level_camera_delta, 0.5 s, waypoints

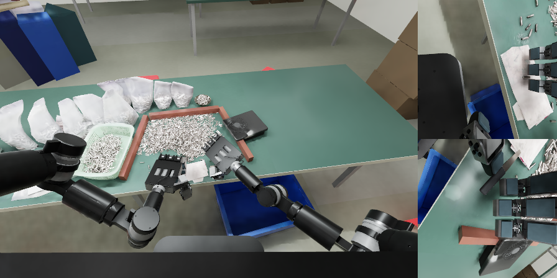R 53 766 481, 36 92 18, 1 18 -98, 10, tips -111 -72 125, -93 -90 114, -64 -102 117, -43 -122 111. L -114 763 365, 7 97 -23, -51 23 83, 106, tips -111 47 142, -152 164 132, -127 186 132, -101 204 124. Base. Camera 808, 0 77 63, 100 0 0

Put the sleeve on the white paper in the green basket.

R500500500500500500499t499500500i500500500m500500500r500500500 L500513497500500500499t500500500i500500500m500499499r500500500
